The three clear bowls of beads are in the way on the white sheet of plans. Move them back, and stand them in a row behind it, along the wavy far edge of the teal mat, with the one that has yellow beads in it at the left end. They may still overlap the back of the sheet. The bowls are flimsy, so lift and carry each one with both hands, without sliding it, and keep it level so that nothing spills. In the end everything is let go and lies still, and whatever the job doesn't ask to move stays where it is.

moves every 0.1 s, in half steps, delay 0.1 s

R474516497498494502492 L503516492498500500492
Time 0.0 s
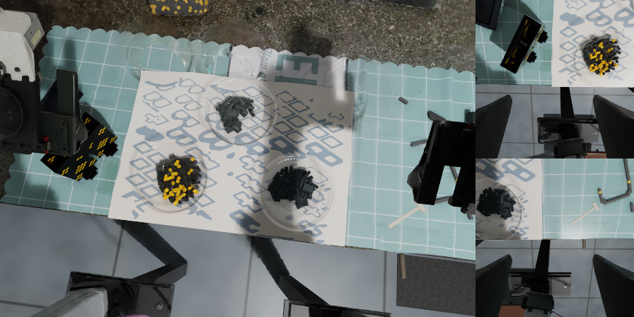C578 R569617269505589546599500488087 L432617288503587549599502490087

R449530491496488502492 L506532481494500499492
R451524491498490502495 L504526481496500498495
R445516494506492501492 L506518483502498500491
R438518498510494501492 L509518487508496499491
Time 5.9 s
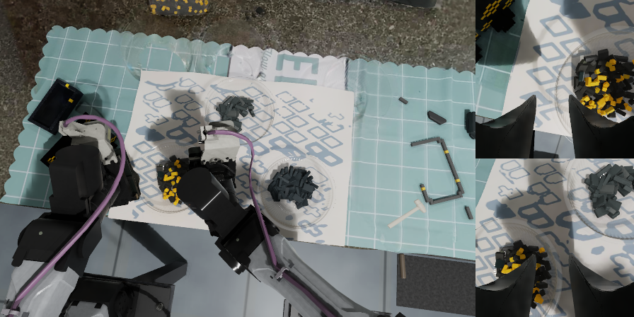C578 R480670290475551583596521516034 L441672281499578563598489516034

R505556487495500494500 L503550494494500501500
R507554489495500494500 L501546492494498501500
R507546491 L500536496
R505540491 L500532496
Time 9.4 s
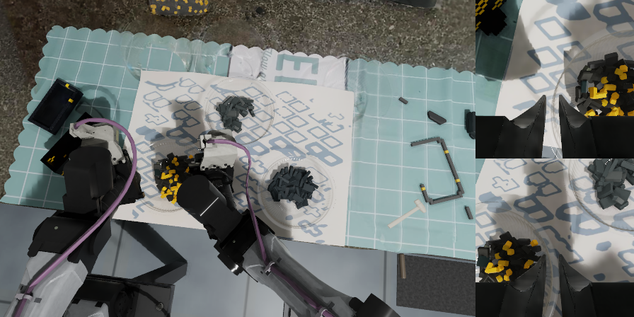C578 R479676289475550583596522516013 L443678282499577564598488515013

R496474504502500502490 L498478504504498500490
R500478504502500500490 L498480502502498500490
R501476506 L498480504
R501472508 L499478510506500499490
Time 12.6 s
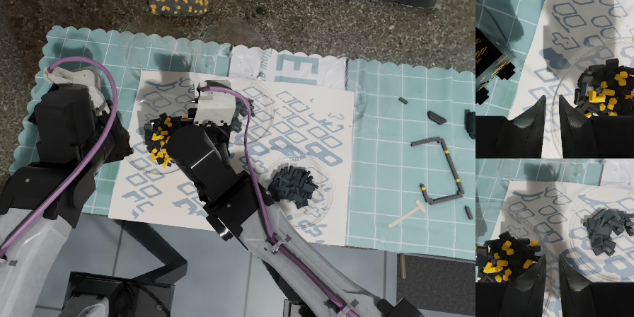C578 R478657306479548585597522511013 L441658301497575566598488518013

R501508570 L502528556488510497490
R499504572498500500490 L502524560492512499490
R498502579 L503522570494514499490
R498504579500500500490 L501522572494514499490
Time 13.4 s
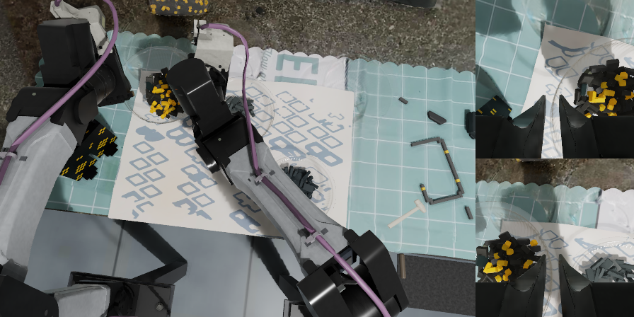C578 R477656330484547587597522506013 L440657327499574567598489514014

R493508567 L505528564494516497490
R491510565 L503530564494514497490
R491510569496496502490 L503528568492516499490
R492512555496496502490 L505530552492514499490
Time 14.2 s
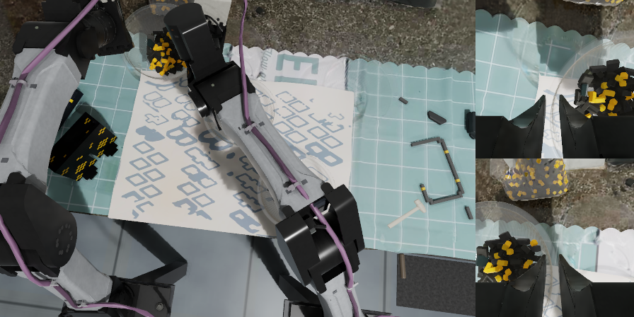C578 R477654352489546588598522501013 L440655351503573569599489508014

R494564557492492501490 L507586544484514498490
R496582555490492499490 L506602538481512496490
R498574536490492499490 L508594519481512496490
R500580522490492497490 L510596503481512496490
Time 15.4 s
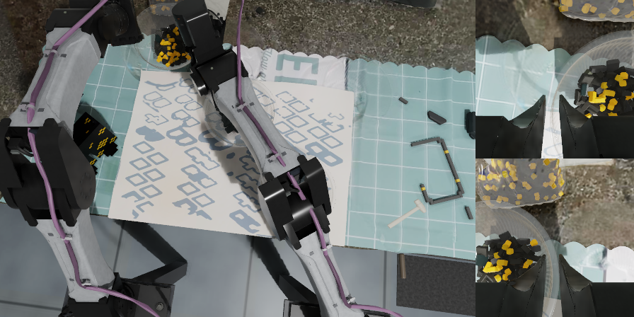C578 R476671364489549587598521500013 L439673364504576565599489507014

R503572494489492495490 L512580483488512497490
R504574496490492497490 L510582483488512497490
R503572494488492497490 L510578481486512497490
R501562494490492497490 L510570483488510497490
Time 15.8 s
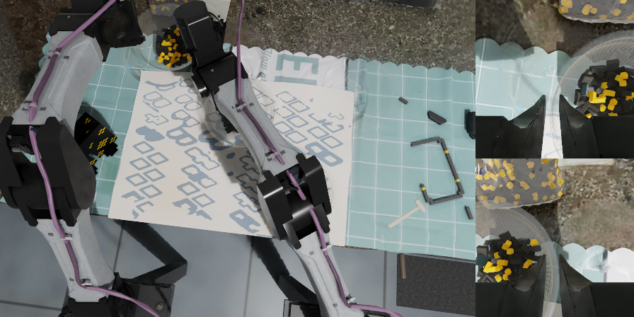C578 R476673365490548587598521500012 L439675364504575567599489506014

R500554498492492499490 L511564487490510497490
R500554496492492499490 L511562487490510497490
R499554494490492499490 L510562485488510497490
R499556492490492499490 L510564481486510497490
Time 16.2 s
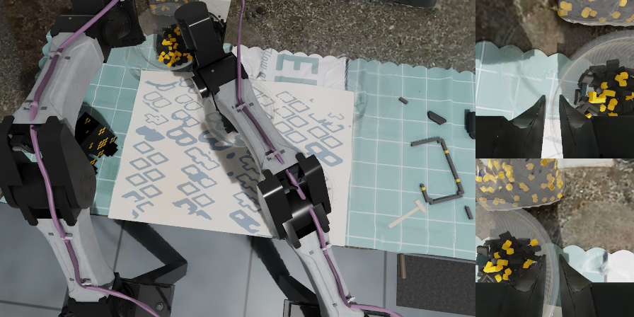C578 R476674365490547588598522500012 L439675365504574568599489506014

R499554492490492499490 L510564481486510497490
R499556492488492499490 L510564481486510497490
R499554492488492497490 L510564481486510497490
R499548492490492499490 L510558481488510497490
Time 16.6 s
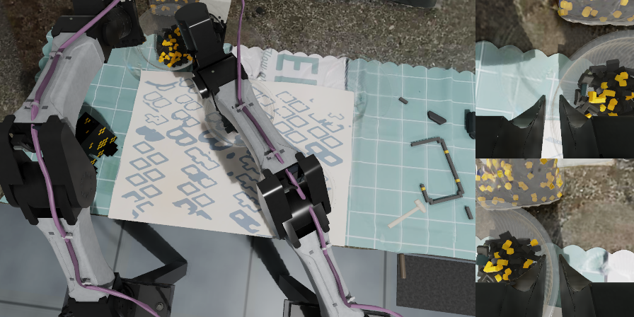C578 R476675365490548587598522500012 L439677365505574567599489506014

R499534494492492499490 L508542483490510497490
R498514498498494500490 L507520489494508499490
R498496502 L506502497498506498490
R498492502 L506498497
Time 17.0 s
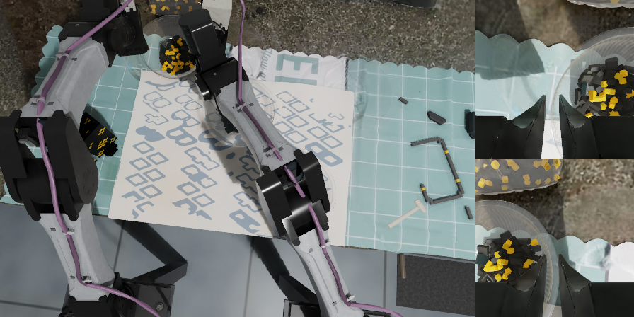C578 R477682364487552585598521501012 L439683363506577563599489504013

R498490500 L506498497
R498490500 L506498499
R500490500 L504498500
R500490500
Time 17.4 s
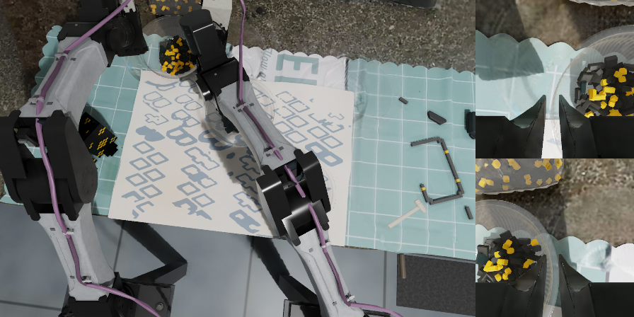C578 R476682364486552585598521503012 L439683363507577563599488504013

R500490500
R500490500
R500490500
R502492500 L500496502
R500492500 L500496502
R500492500500502500523 L500496504502500500521
R502492500500502500523 L500496502502500500521
R500492500500500500518 L500496504502500500517
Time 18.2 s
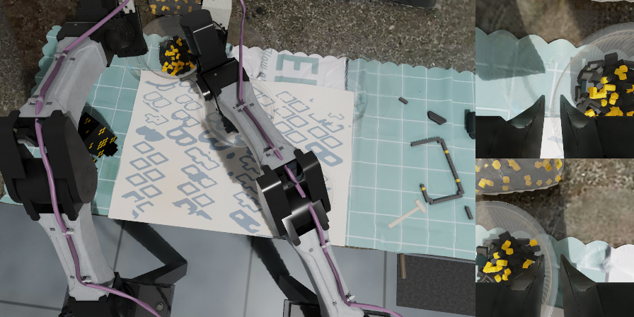C578 R477682364487551585598520502025 L439684362508578562599488503024

R494492499 L501492508
R492492497 L501492508
R490490499 L501492508
R490490499 L501492506
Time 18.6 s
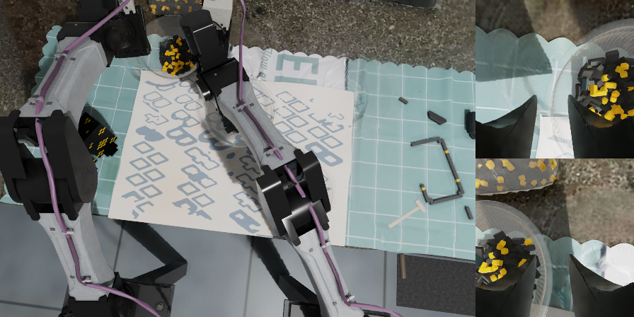C578 R478682364489552585598519501034 L439684362508579561599488503032

R490488501 L501492506
R492488501 L501494506
R494488503 L500494504
R496490502 L500494504
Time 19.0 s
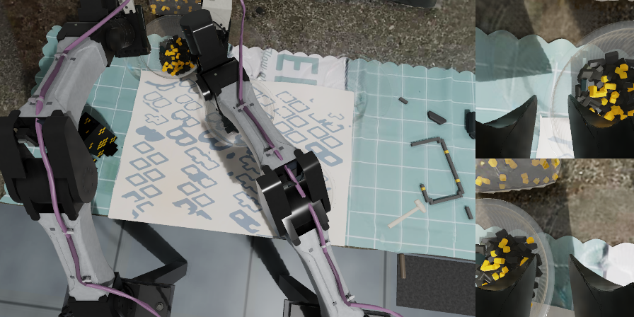C578 R477682364487552584598520502034 L439684362508578562599488503032

R496490502 L500496504
R498494502 L500496502
R500496500
hold
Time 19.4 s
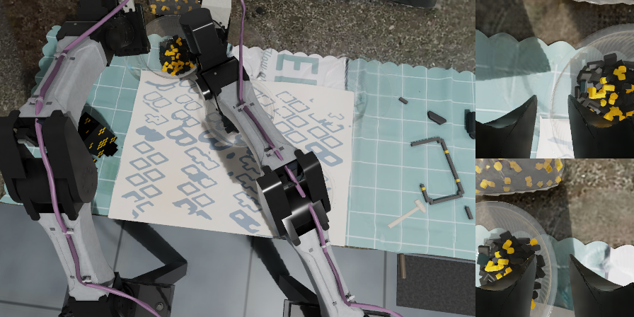C578 R476681364487551585598521503034 L439683363507578562599488503032

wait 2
R502470504504502502500 L499472508504500500500
R503440510506502503500 L496444517510500499500
R507408507509502505500 L498414516510500501500
R509382509511502507500 L501400508508500501500
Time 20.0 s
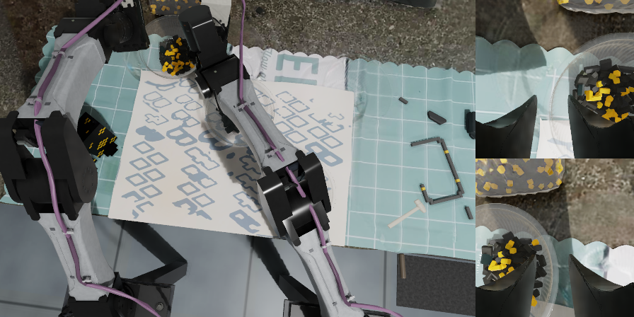C578 R476677364487551585598521503034 L439679364507576564599488503032

R528410483500502500500 L514410482504502500500
R544446461492502497500 L524424459498502500500
R543486465487502495500 L524440459
R544514463487502493500 L535440454
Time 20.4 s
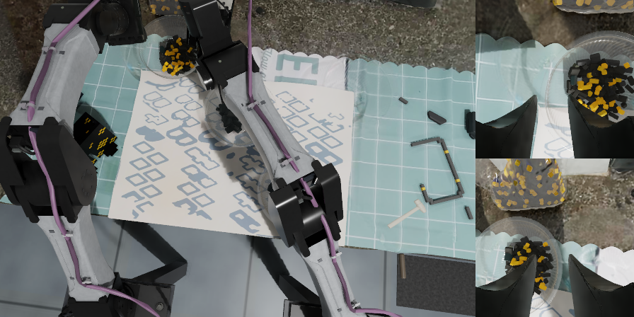C578 R479660361486549586597522503034 L440672362508578562599488502032

R548536459485502493500 L540450442500502502500
R557538448483500494500 L549462427
R561522447488500497500 L554466424
R548510463492500499500 L538472440
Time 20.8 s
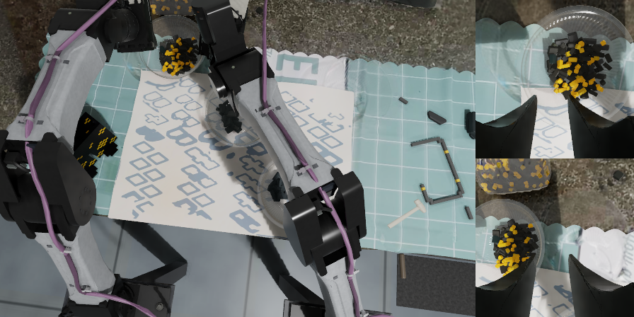C578 R487661354488555583598520501034 L449668354511579560599487500032

R548510461492500499500 L536474440
R551520452490498497500 L536478436504496504500
R557530448486498497500 L541480429
R565524447486498497500 L549476431506498503500
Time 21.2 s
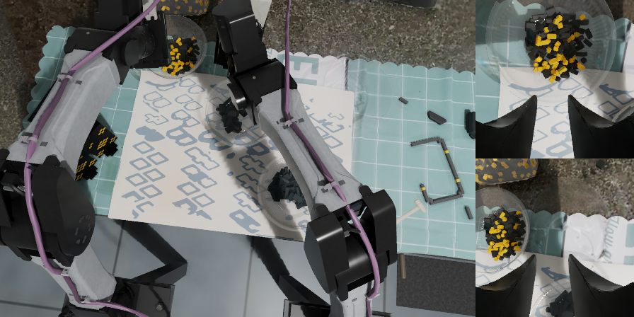C578 R495658346488557581598521500034 L457668345511579560599487498032

R566522443488498497500 L549476431508498503500
R568522439486496497500 L547478429508496503500
R548524455488496497500 L528480445506496503500
R545534453488496497500 L525482449506494503500
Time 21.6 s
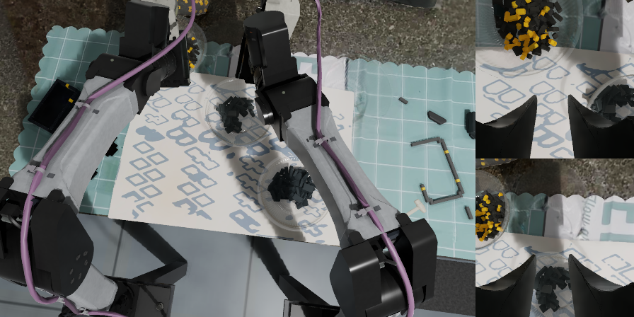C578 R505656338488560579597522498034 L467666335512577562599488495032

R548552441483494496500 L527486447508494503500
R557560432479494494500 L536488436508494503500
R549546449485496495500 L531486447506494501500
R536552456487494495500 L514498456504490504500
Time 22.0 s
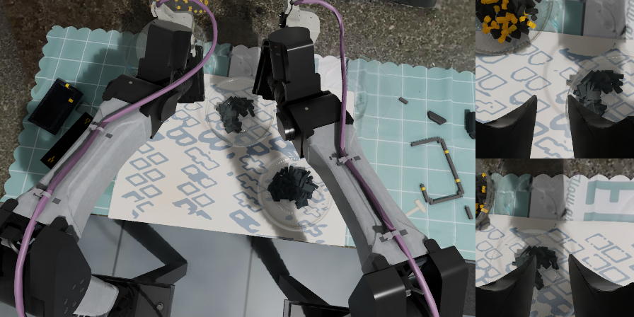C578 R513658329487564576597522497034 L475666328513576564599488494032

R524564459485492495500 L498510466502488504500
R520574464485492495500 L492518465501488506500
R519570468485494495500 L493514469500490504500
R517560472487496495500 L493506473502492504500
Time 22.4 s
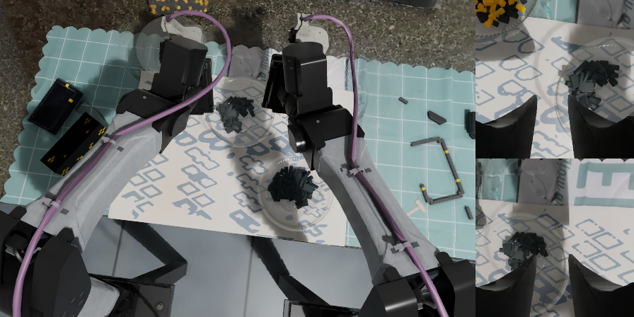C578 R516663324486567573598522499034 L478670324510576564599489497032

R516548476491496495500 L492500477502492504500
R512540483494496497500 L492494479504494504500
R509532491496496496500 L491488487506494501500
R506524497498496498500 L489482493508494501500
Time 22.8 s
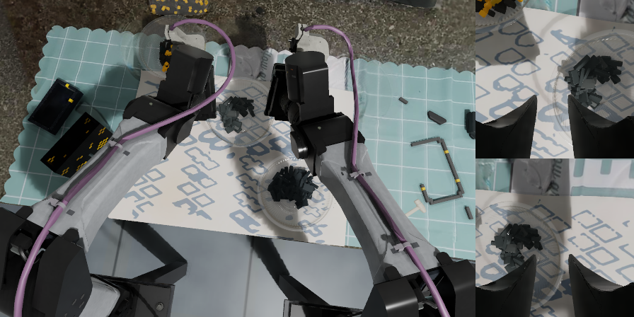C578 R517666322485568571598522499034 L478672322509577564599489499032

R504522502500496498500 L490480497510492501500
R504520502500496498500 L488478497510492501500
R506524499 L487480495508492501500
R508526495 L489484491506494501500
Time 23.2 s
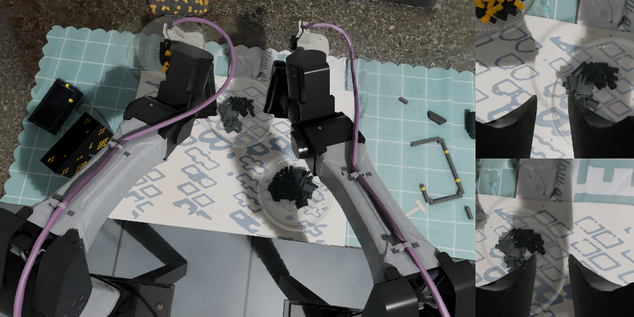C578 R517665323484566573597523501034 L479671324509574566599488501032

R508526495 L489486489504496502500
R508526495 L489486487
R508526495 L489488487
R508528495 L489486487
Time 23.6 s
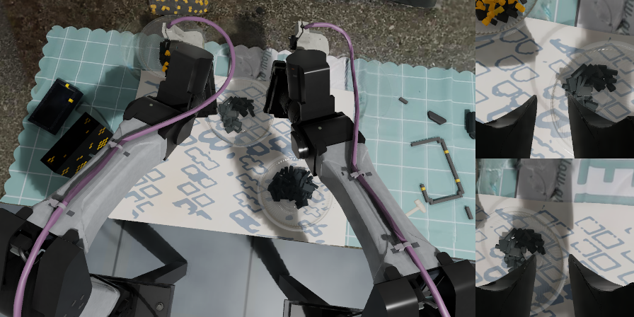C578 R517665323484566573597523501034 L479670324508574567599487501032

R508526495 L491488489
R506526495 L493494493
R502522496 L495502494
R500520498 L498506496
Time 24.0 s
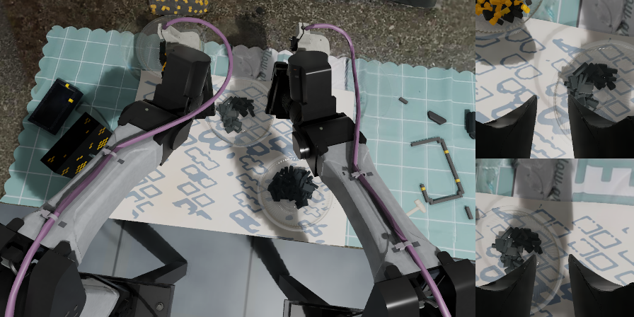C578 R518666323484566573598522502034 L477668323507572569599488502032

R500518498 L500504498
R500516498
R500514500
R500512500
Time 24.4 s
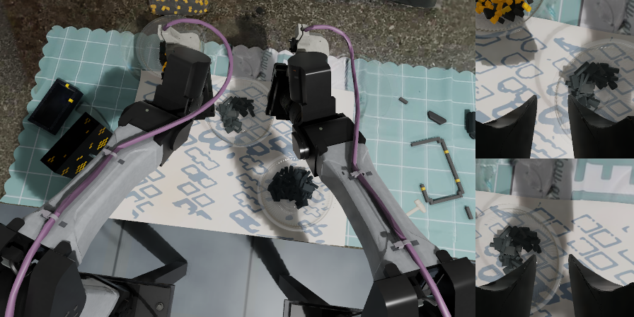C578 R518667323484567572598521502034 L477669323507573568599488503032

R500506500
hold
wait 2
R500522496 L502522496498500502500
R499544494498500498500 L505542493496500502500
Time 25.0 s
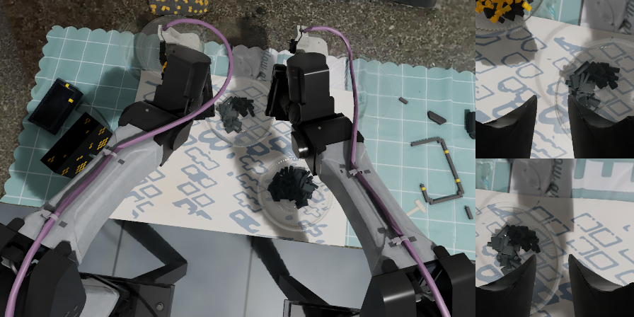C578 R518668323484567572598521502034 L477669323507573568599488502032

R501544490494500499500 L503542494
R499546492494500499500 L502548498
R496536496 L502556502
R496536498 L502562500494498503500
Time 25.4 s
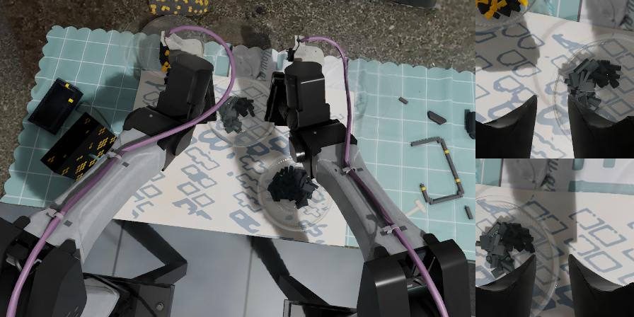C578 R518675322484568571598521502034 L478672322507572569599488502032

R497528494 L500554496492500505500
R496522496 L498546498494500503500
R494516499 L500540502
R492520499 L500542500
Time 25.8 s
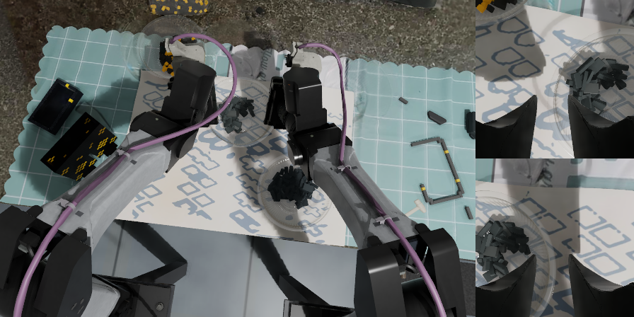C578 R518679322484568571598521502034 L479676322507573568599488502032

R494522497 L498546498494498503500
R494522497 L500544500494498503500
R494514497 L500538500
R492504501502500500500 L500528504498500502500
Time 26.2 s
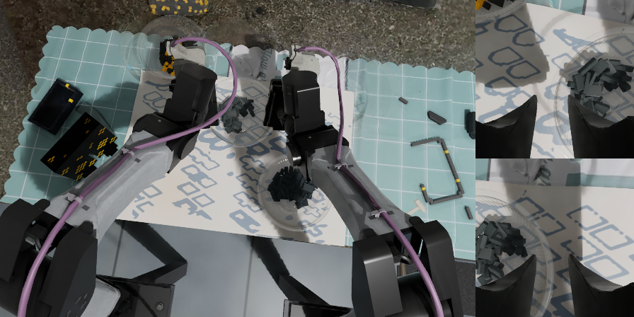C578 R518682322484568571598521501034 L479679322507573568599488502032

R490496505504500502500 L501520508500500500500
R492496505 L501520506
R494500501 L498524502
R494502499 L498524500
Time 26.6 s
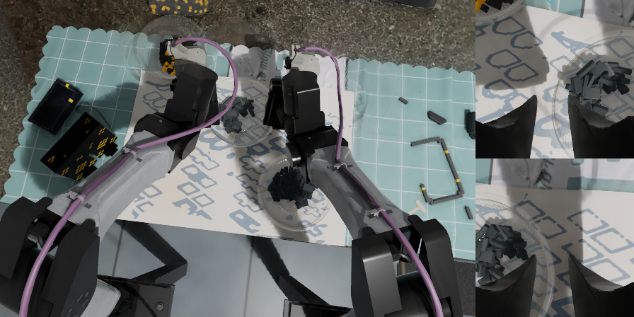C578 R518682323484567572598521502034 L479679323507572569599488502032

R494502499 L498524500
R494502499 L498524500
L498524500
L498522498
L498514498
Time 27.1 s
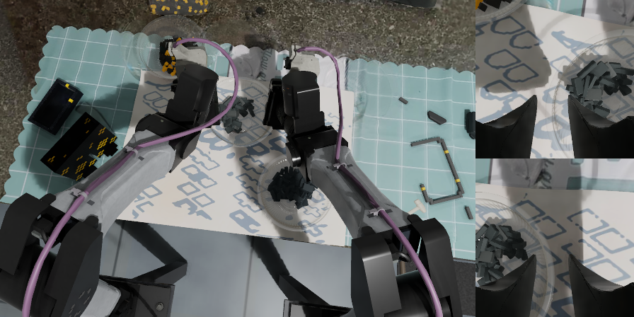C578 R518682323484567572598521502034 L479681323507572569599488502032

L498506500
hold
hold
hold
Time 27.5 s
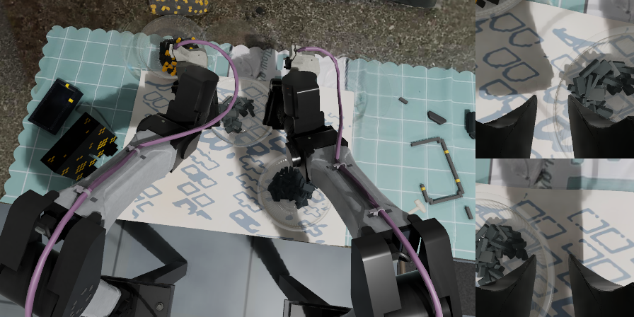C578 R517682323484567572598522502034 L479682322507573568599488503032

hold
hold
hold
hold
R502500500500500500466 L500500500500500500467
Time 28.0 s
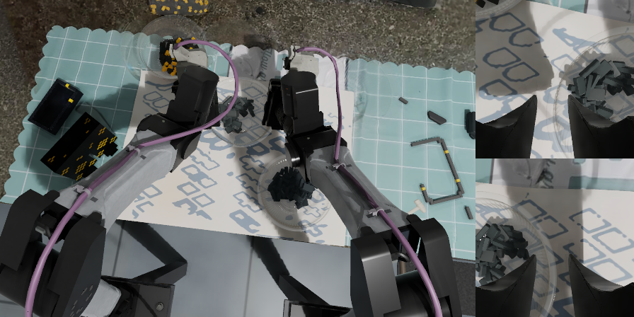C578 R517682323484567572598522502034 L479682322507573568599488503032

R502500500500500500466 L500500500500500502467
R500500500500500500486 L500500500500500500485
R504500500500502498490 L496502498500500502488
R504500500500502498490 L496502498500500502488
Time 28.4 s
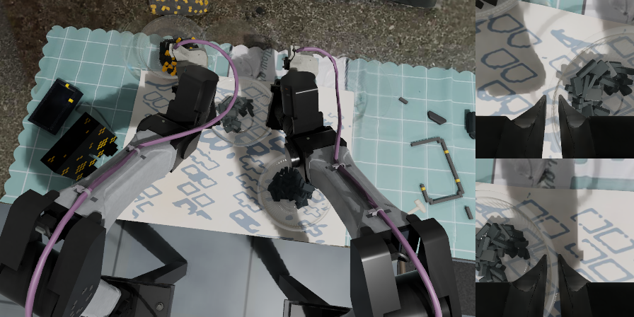C578 R517682323483567572597522502011 L480682323508573568599487502012

R504500500500502498490 L498502498500500502488
R501476510506502499490 L501478508504500500490
R500452518510502501490 L506456517510500497490
R498438518510502501490 L506440519510500497490
R498422518512502501490 L506426517510500497490
R500428516510502501490 L506432516510500497490
R502432516512500499490 L503438514512500497490
R504438516510500497490 L501444512510498499490
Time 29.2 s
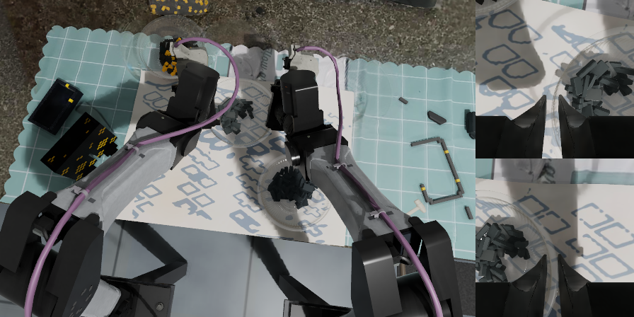C578 R516682321483569570597523501011 L479681322507575566599488502012

R503444514510500497490 L499448510508498501490
R506444516512500497490 L499448512510498501490
R506442519514500497490 L500446518512498501490
R506442519514500497490 L500446518512498501490
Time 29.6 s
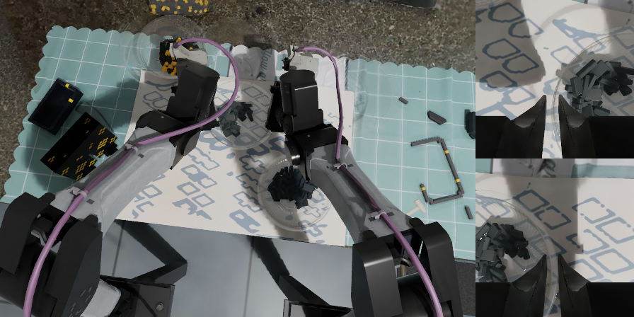C578 R516682320483571568597523501011 L479682320507577564599489503012

R506442519514502497490 L500448518514498501490
R506442521514502497490 L500448520514498501490
R506442521514502497490 L500448518514498501490
R506446521514502497490 L500452520514498501490
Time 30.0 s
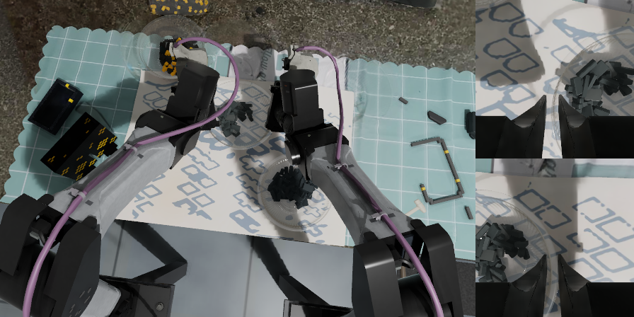C578 R516681320483571568597523501011 L479680320507576564599488503012

R506460517512502497490 L500464516510498501490
R505480510506502497490 L499484508
R504498502
R502502500 L498506498
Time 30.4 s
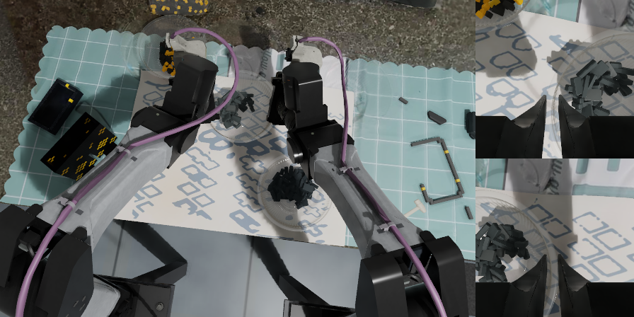C578 R517675323484567572598522502011 L479675323507573568599488503012

R502502500 L498506498
R502502500 L498506498
L498504498
R502504500 L498504498
L498506498
L498504498
L496504498
L498504498
R506492517502500500490 L504494516502500500490
R512482535504502502490 L509486531504500498490
R521484562 L518486552
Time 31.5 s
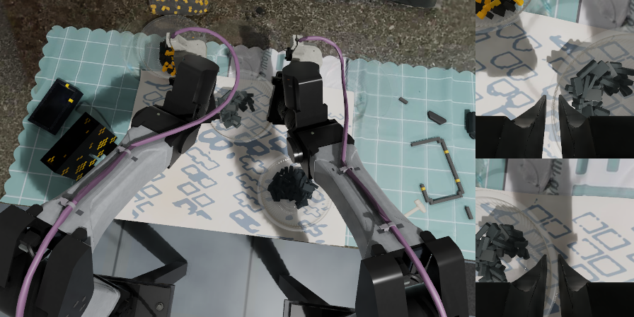C578 R517673324484566573598522502011 L480673324506572569599488503012

R526498576 L527502566500500498490
R520520560 L523520546
R518526560496498504490 L522528542494498499490
R519522570498494504490 L525522548494496499490
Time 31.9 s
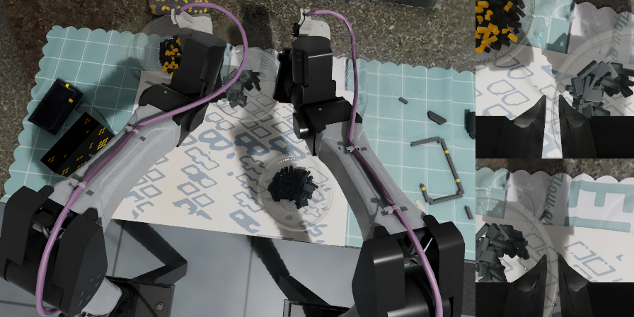C578 R520669334485564575598520502011 L483669334505569572599488504013

R521516568498494504490 L525520546496496496490
R519518570498490504490 L527524545493494495490
R520520574498488504490 L529524547493492495490
R522522580498488504490 L532526555493492495490
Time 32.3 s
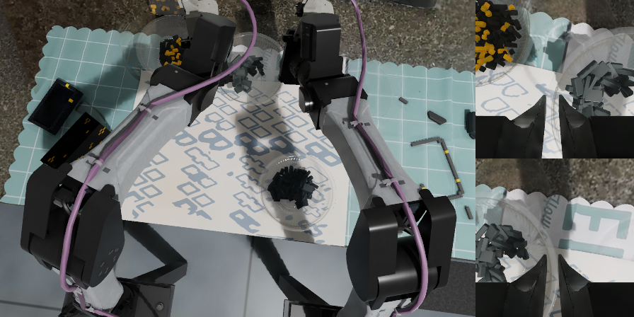C578 R522668344482564575598520507011 L485669343501569573599489509013

R522526576498486504490 L531532551493492495490
R521540568496488504490 L527546547491492495490
R518552558494488505490 L524558540490494497490
R514554537492492505490 L519558524490498497490
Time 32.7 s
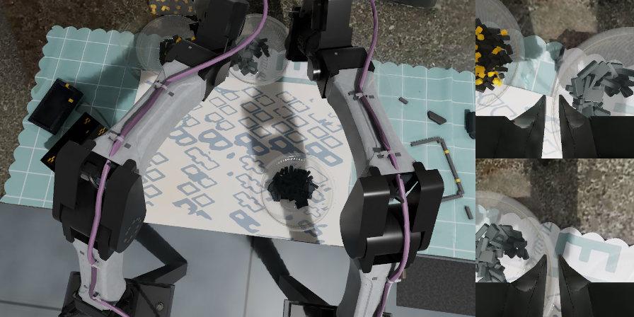C578 R525669356478564574597520512011 L488669352497569573598489515013

R508558515490492505490 L513562507488498497490
R506556501490494505490 L506558495488500499490
R506554497490494505490 L505556493488502499490
R506556495488494503490 L505558493488502499490
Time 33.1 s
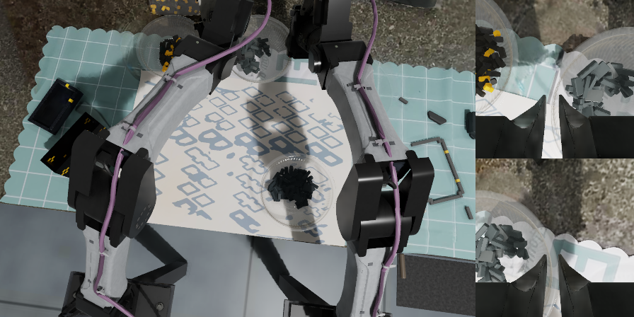C578 R526674359476566571597520514011 L489674354496571571598489517013

R506552497490494503490 L503554494488502499490
R506552497492494505490 L504556496490502499490
R506550497492496505490 L504554498492502499490
R506554497494496505490 L504556498492502499490
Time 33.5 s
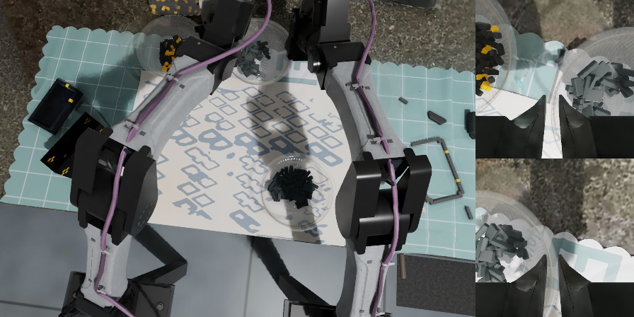C578 R526676359476567570597520514011 L489676354495572569598489517013

R504554498492496505490 L504558496492502501490
R504552498492496505490 L504554496492502499490
R502550500495496507490 L506552497494502499490
R502546500495496507490 L506550497494502499490
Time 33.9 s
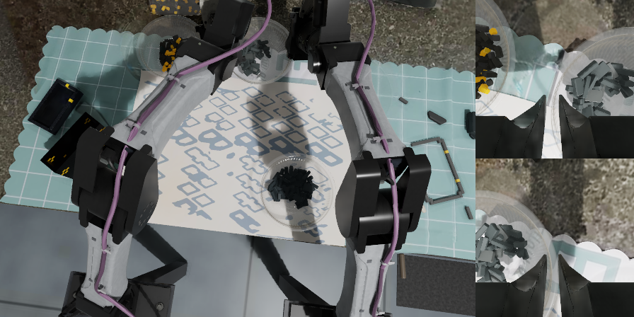C578 R526676360476566571597519514011 L489676355496571570598489517013

R502548496493496507490 L503550494492502499490
R501552492490496505490 L505552491490504499490
R501550492490496505490 L505552491490504499490
R501550492490496505490 L505552491490504499490
R501552492491496507490 L505552491490504499490
